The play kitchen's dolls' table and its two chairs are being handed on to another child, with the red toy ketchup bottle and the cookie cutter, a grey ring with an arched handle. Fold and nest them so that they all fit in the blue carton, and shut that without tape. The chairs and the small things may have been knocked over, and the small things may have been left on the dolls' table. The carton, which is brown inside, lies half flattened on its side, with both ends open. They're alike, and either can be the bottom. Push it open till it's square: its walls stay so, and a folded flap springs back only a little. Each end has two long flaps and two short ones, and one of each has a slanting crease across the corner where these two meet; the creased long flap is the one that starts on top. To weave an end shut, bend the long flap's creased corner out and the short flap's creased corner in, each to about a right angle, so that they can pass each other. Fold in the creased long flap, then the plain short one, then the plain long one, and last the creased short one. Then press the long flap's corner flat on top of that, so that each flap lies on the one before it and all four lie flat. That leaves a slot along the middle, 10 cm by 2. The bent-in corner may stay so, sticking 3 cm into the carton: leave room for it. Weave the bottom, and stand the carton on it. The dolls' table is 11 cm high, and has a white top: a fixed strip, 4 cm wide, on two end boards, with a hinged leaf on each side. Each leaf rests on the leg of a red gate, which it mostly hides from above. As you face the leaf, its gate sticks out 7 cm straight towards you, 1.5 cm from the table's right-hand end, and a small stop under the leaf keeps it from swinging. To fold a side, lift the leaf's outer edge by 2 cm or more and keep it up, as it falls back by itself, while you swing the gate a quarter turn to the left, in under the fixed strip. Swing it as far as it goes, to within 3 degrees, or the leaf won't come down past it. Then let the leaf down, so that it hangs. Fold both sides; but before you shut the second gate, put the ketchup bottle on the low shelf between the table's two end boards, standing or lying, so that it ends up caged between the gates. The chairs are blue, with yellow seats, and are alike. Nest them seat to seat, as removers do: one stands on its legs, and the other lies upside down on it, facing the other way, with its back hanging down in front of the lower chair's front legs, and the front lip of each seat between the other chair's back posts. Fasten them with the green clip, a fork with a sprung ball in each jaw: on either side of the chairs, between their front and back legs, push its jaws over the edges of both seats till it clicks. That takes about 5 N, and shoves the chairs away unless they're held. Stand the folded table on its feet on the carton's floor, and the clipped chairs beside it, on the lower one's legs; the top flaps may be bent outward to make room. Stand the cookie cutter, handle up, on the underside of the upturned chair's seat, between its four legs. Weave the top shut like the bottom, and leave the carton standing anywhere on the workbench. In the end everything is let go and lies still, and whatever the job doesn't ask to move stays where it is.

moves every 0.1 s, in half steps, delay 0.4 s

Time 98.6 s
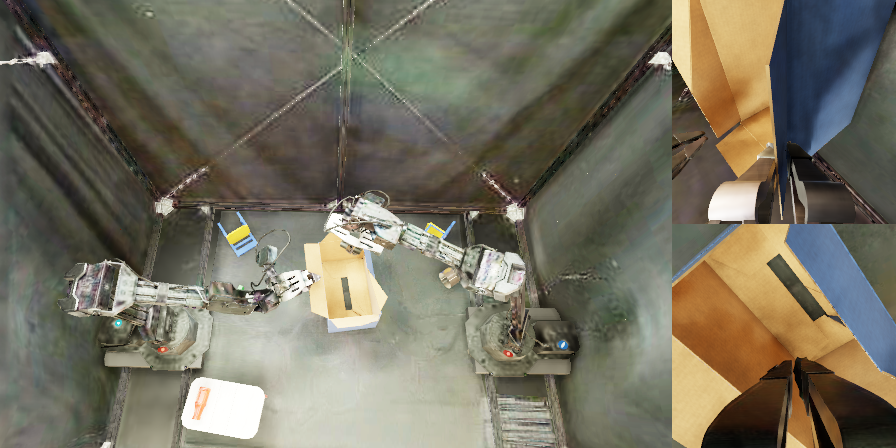C564 R514755352500600500589500454000 L490765338564557550436577494002

R540520504
R536520504
R534520504
R530522503
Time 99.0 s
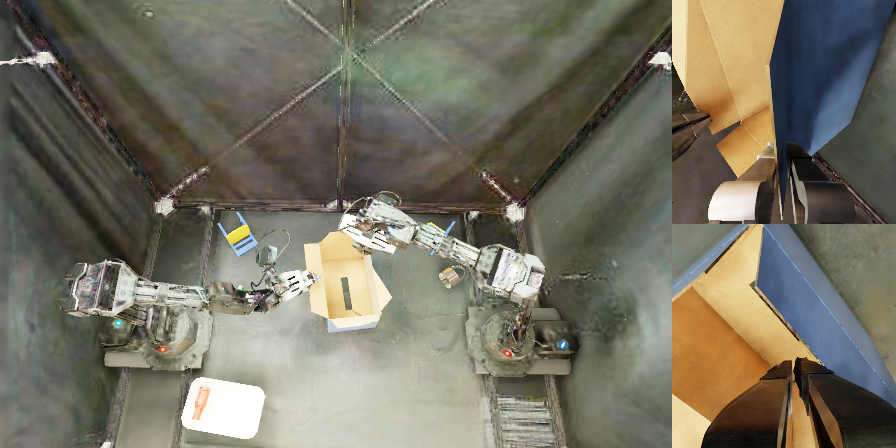C564 R522758354499600500589501454000 L490765338565557550436577494002

R522518502
R520520502
R518522502
R520524504
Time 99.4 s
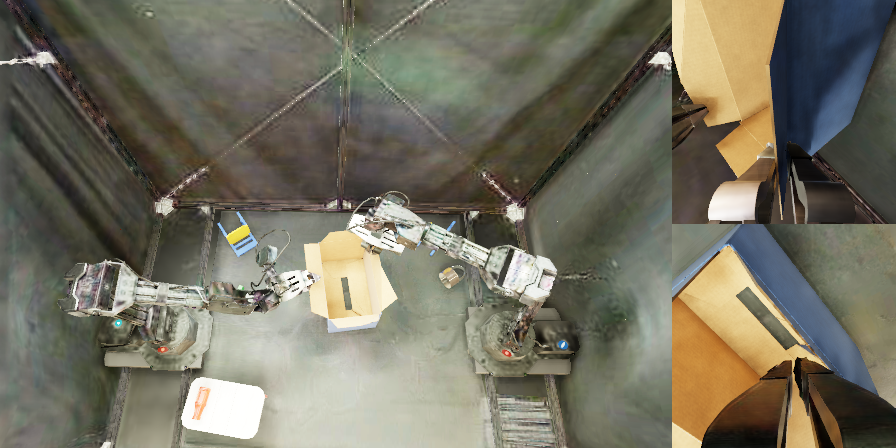C564 R527759354499600500589501454000 L490765338565557550436577494002

R520524504
R518524504
R514520501
R510518501
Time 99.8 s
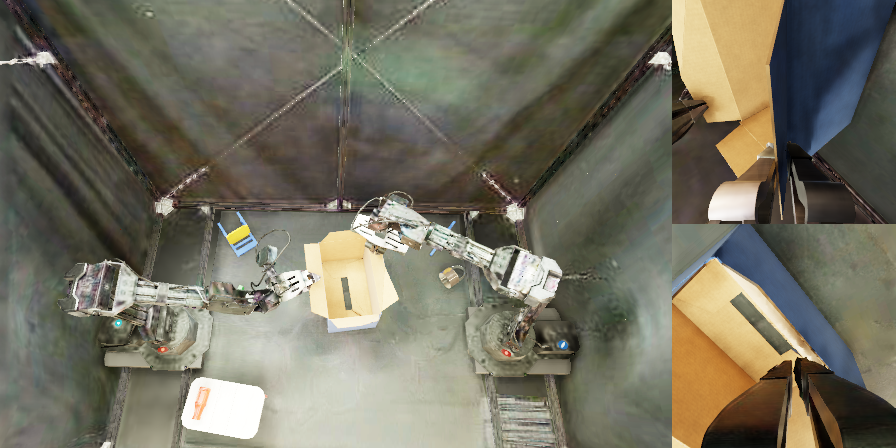C564 R530760354499600500589501454000 L490765338565557550436577494002

R508518501
R508518501
R508516501
R506514499
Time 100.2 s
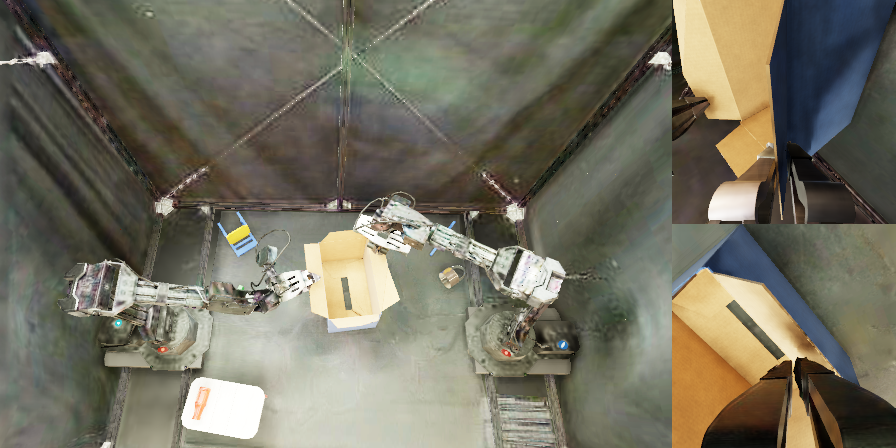C564 R531761355499600500589501454000 L490765338565557550436577494002

R504510500
R500508500
R500506500
R500506500
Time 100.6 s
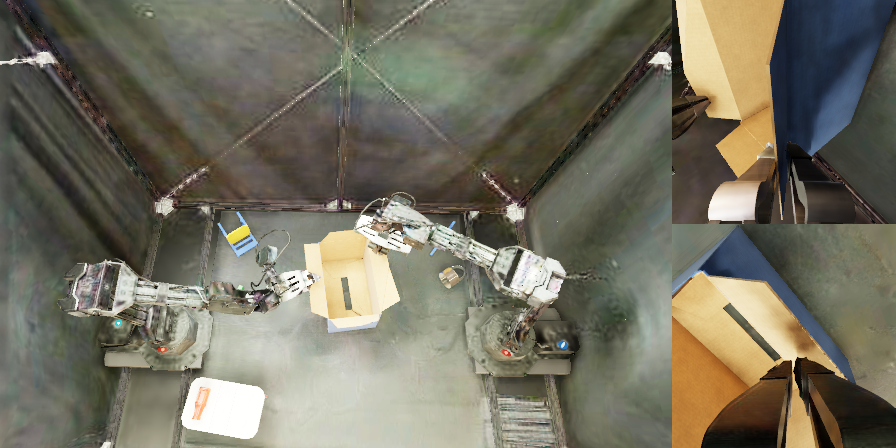C564 R532761355499600500589501454000 L490765338565557550436577494002

R500506500
R500504500
hold
hold
